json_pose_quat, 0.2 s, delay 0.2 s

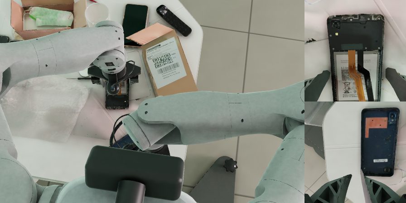R 208 0 105, 0 0 -100, 72 69 0, 19. L 409 135 21, 0 0 -100, -18 98 0, 82. Camera 3 -36 1105, 32 5 -95, 16 -99 0
{"right": {"position": [0.208, 0.000, 0.105], "rotation": [0.002, -0.391, -0.920, 0.001], "gripper": 0.019}, "left": {"position": [0.409, 0.135, 0.021], "rotation": [0.000, 0.092, -0.996, 0.001], "gripper": 0.082}}

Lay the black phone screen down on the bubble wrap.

{"right": {"rotation": [0.002, -0.392, -0.920, 0.000], "gripper": 0.020}, "left": {"position": [0.409, 0.135, 0.017], "rotation": [0.000, 0.088, -0.996, 0.001], "gripper": 0.058}}
